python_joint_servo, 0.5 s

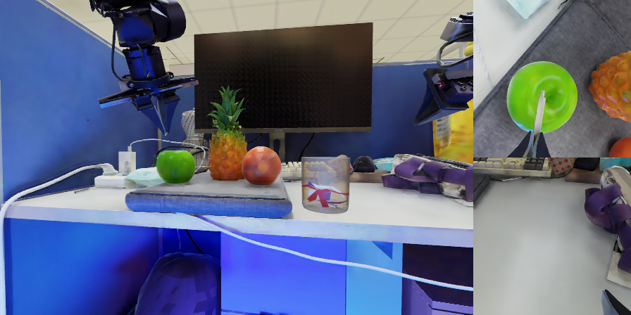R joints -9 34 21 -10 -10 -4, 278 -323 149, 90 0 -43, 0 -100 0, 87. L joints -32 95 76 -37 -16 -60, 392 126 146, 57 -5 -82, 45 -81 37, 4. Camera -30 -18 99, 100 1 -2, 1 -100 0
right.servo_j([-0.161, 0.600, 0.358, -0.173, -0.169, -0.067])
right.gripper.move(0.087)
left.servo_j([-0.553, 1.659, 1.333, -0.650, -0.271, -1.053])
left.gripper.move(0.004)

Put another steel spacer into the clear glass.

right.gripper.move(0.088)
left.servo_j([-0.672, 1.729, 1.438, -0.723, -0.248, -1.429])
left.gripper.move(0.000)
